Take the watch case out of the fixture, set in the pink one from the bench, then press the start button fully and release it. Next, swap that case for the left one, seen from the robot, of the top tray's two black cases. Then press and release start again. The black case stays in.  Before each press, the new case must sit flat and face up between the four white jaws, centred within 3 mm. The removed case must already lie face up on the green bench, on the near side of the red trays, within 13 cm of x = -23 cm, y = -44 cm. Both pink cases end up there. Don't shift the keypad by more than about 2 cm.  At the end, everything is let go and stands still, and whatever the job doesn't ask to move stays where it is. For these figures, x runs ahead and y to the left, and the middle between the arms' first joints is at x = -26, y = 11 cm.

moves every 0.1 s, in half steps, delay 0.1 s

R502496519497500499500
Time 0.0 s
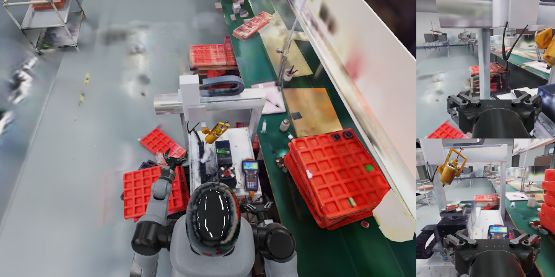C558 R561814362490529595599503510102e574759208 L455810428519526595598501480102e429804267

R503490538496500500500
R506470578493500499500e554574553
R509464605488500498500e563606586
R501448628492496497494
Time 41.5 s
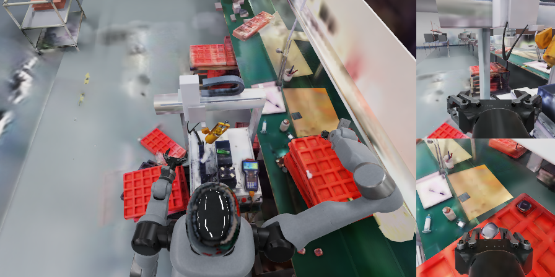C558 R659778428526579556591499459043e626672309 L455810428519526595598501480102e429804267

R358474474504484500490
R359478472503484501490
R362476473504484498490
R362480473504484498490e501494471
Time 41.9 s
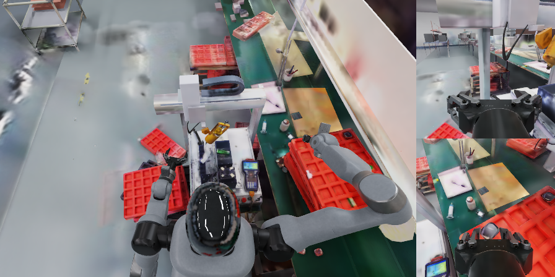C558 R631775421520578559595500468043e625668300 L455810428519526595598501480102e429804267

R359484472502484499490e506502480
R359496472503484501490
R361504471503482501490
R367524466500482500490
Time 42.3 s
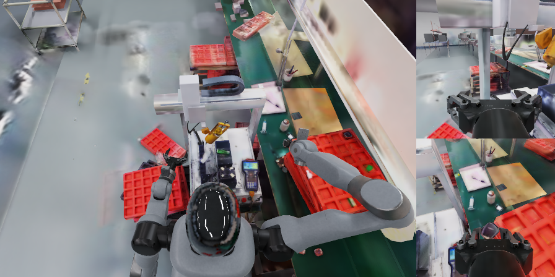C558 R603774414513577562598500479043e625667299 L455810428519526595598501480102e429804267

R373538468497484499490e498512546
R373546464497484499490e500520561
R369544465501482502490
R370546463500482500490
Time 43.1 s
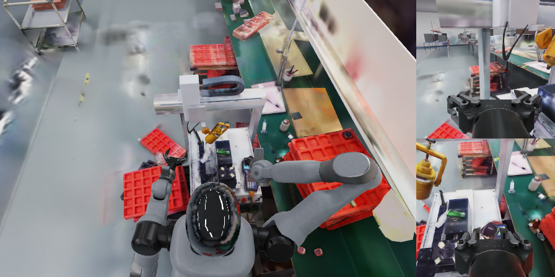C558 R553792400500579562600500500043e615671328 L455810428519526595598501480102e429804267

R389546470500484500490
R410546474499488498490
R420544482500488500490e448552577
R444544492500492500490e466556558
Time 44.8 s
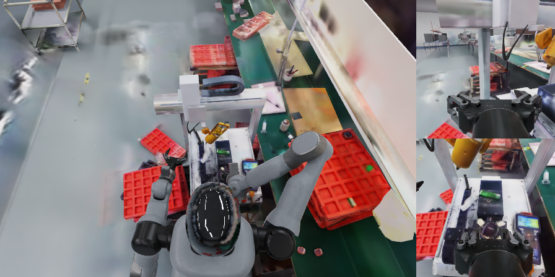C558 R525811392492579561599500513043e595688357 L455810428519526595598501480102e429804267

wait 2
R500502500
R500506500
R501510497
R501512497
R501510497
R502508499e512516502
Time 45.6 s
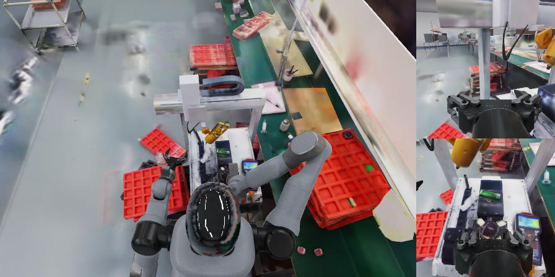C558 R525812392492578561599500513043e595689357 L455810428519526595598501480102e429804267

R502506499e512514502
R501504497
hold
hold
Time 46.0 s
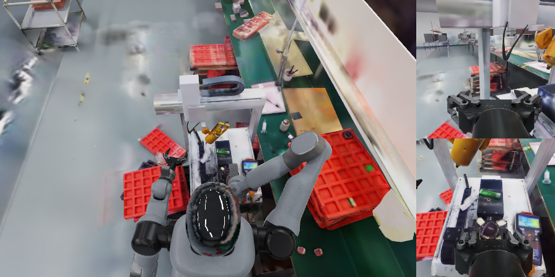C558 R525813392492578561599500513043e596690358 L455810428519526595598501480102e429804267

R500500500500500500514
R500500500500500500512
R500500500500500500509
R504502498
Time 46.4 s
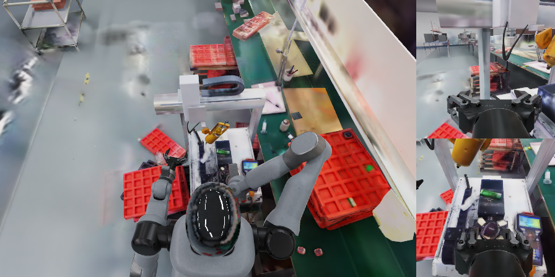C558 R525813392491578561599500514053e596690358 L455810428519526595598501480102e429804267

R504502500
R504502500
R504502500
R505484496
R506466493
R519456489498496501500
R539456485496494502500
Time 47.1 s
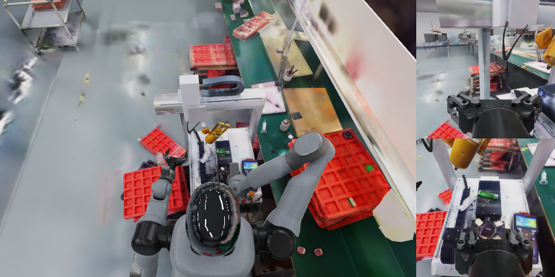C558 R527809391492579561599499513054e600687354 L455810428519526595598501480102e429804267

R578474479494496501492
R602490473491494500492
R606520463490496498486e601510397
R595542457494500496490e579528422
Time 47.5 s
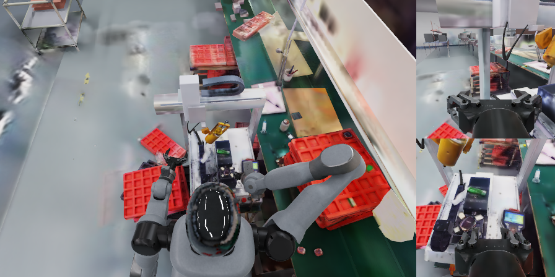C558 R544806387490582557598499518046e616682338 L455810428519526595598501480102e429804267

R570576441493502494483
R552598434495502493487
R534616427497502493482
R522622425499504492488
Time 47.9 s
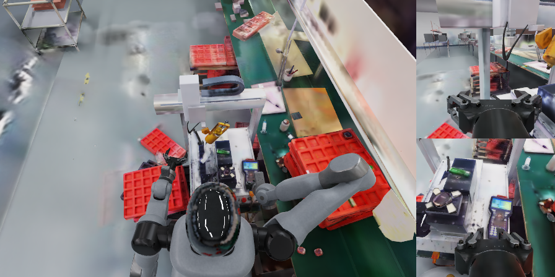C558 R558821378495583556599495516026e624693334 L455810428519526595598501480102e429804267

R513626429499504492477e481638572
R510628432499502492482e485654550
R506622449499504494492
R503612466499506494500
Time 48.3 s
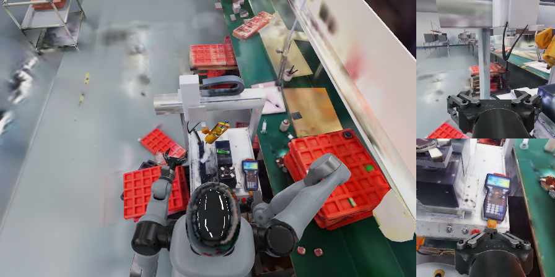C558 R563845365503582557598488512000e620718347 L455810428519526595598501480102e429804267

R496590495505506496500e475606513
R490574513506506498500e479588502
R493554518504506498500
R490536517
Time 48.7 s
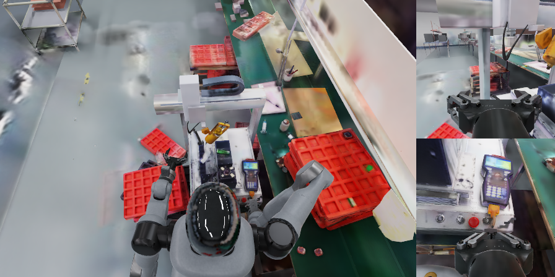C558 R564863364509580559598484507000e615738351 L455810428519526595598501480102e429804267

R491516510
R492504506
R491500504
R491500504
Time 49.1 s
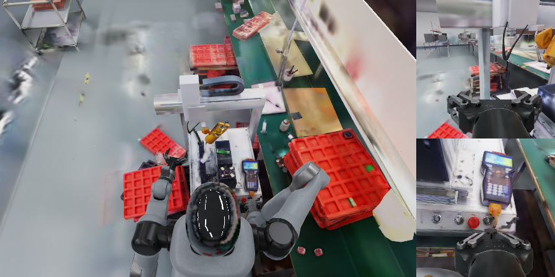C558 R564866365510580559598483506000e613741351 L455810428519526595598501480102e429804267

R492500501
R496500500
hold
hold
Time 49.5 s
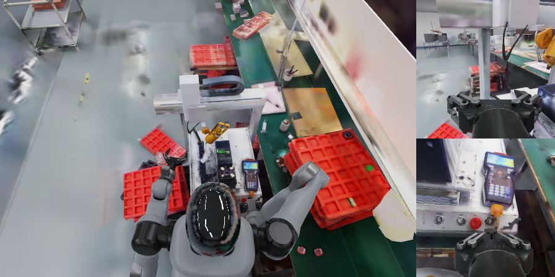C558 R563866365509580559598484507000e613741352 L455810428519526595598501480102e429804267

hold
R499500507
R497502512
R497502514
R497504514
R499504513
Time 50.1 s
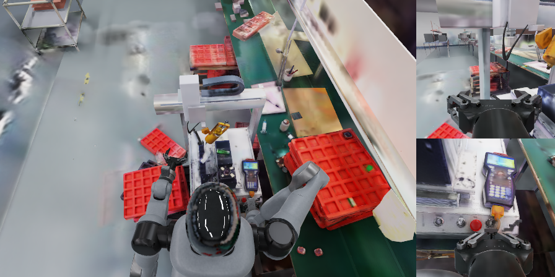C558 R562867367509580559599484506000e612741352 L455810428519526595598501480102e429804267

R499504513e487500510
R499506513e485502511
R497508514
R500508511
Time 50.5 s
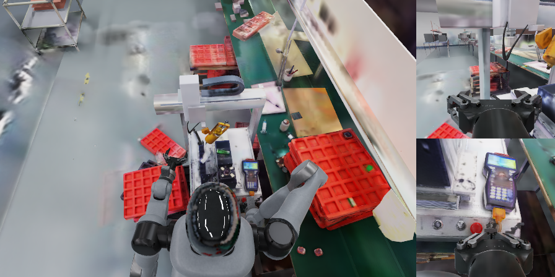C558 R562868369509580559599484506000e611741353 L455810428519526595598501480102e429804267

R499508507
R500508504
R499506503
R499506503
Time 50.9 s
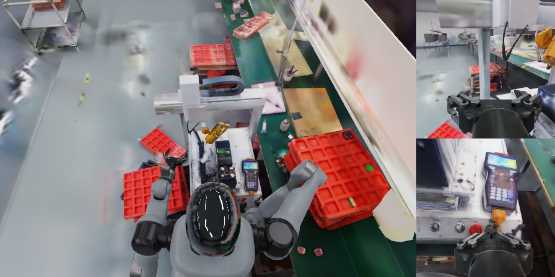C558 R562869371509580559599484506000e610742353 L455810428519526595598501480102e429804267

R499504503
R499504503
R500500500
hold
R500498500
hold
R500482491
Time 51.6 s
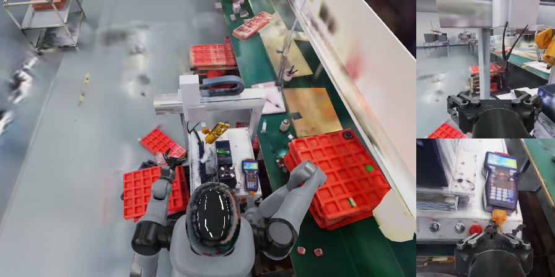C558 R562869371509580559599484506000e611741353 L455810428519526595598501480102e429804267

R502468480
R504440468500500500522
R505420461498500501522
R500420465499500503540
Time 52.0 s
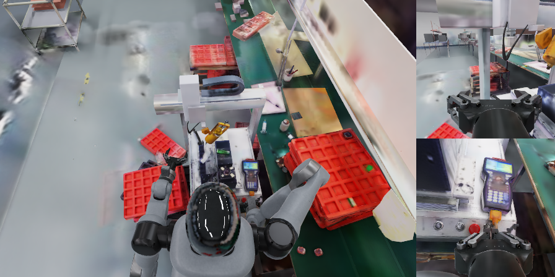C558 R563861367509580560598484506011e613737352 L455810428519526595598501480102e429804267

R501430471500500500531e538462473
R501450478498500501531e534476472
R500464485499502503518
R501480493500500500509
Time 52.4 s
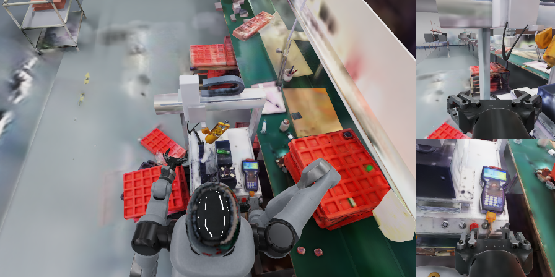C558 R563848362509580559599484506054e618730349 L455810428519526595598501480102e429804267

R500494496
hold
hold
hold
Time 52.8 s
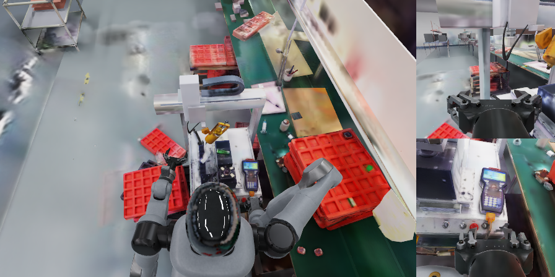C558 R563847362509580559599484506060e619728348 L455810428519526595598501480102e429804267

hold
hold
hold
hold
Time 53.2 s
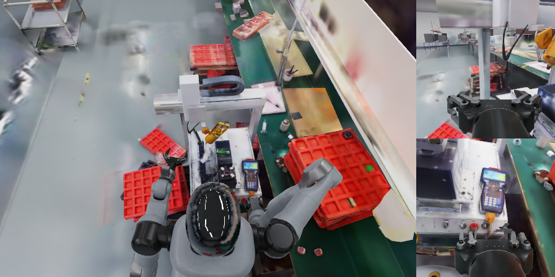C558 R563847362509580559599484506060e619728348 L455810428519526595598501480102e429804267

hold
hold
hold
hold
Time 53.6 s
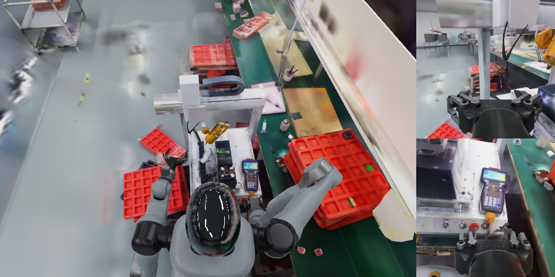C558 R563847362509580559599484506060e619728348 L455810428519526595598501480102e429804267

hold
hold
hold
hold
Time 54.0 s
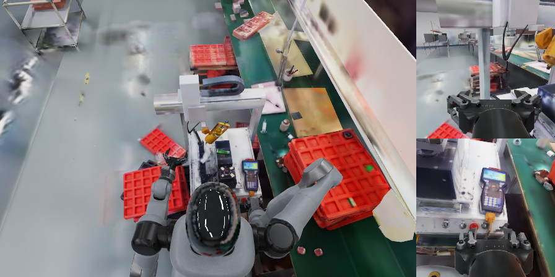C558 R563847362509580559599484506060e619728348 L455810428519526595598501480102e429804267

done
